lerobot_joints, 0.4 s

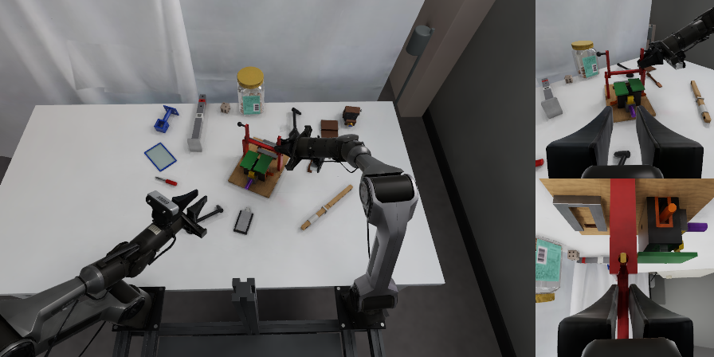R joints -11 117 -71 81 50 62, 443 -87 132, 36 80 -49, -91 42 1, 10. L joints -28 56 -9 1 -28 -1, 234 131 200, 79 -56 -23, -58 -82 0, 24. Camera -142 -38 951, 50 -1 -87, -1 -100 1
{"right_j1.pos": -11.2, "right_j2.pos": 116.8, "right_j3.pos": -71.3, "right_j4.pos": 81.4, "right_j5.pos": 50.4, "right_j6.pos": 61.5, "right_grip.pos": 10, "left_j1.pos": -27.8, "left_j2.pos": 55.6, "left_j3.pos": -8.6, "left_j4.pos": 0.9, "left_j5.pos": -28.0, "left_j6.pos": -1.0, "left_grip.pos": 24}

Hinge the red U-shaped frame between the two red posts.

{"right_j1.pos": -13.2, "right_j2.pos": 120.5, "right_j3.pos": -77.8, "right_j4.pos": 76.0, "right_j5.pos": 57.0, "right_j6.pos": 73.9, "right_grip.pos": 0, "left_j1.pos": -27.8, "left_j2.pos": 55.6, "left_j3.pos": -8.6, "left_j4.pos": 0.9, "left_j5.pos": -28.0, "left_j6.pos": -1.0, "left_grip.pos": 24}
